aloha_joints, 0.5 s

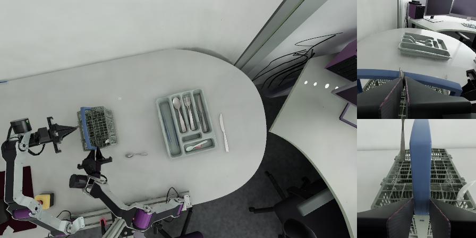R joints 58 119 81 -7 46 37, 376 70 134, 86 3 -50, 4 -100 0, 19. L joints -3 130 124 -65 63 64, 483 109 243, 11 -90 -43, -98 -16 7, 0. Camera 348 -358 1094, 10 -2 -99, -20 -98 0
[-0.053, 2.265, 2.161, -1.127, 1.097, 1.112, 0.00, 1.019, 2.079, 1.411, -0.125, 0.803, 0.643, 0.21]

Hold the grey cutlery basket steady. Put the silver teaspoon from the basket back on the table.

[-0.044, 2.262, 2.180, -1.135, 1.108, 1.096, 0.00, 1.025, 2.079, 1.404, -0.115, 0.810, 0.649, 0.00]
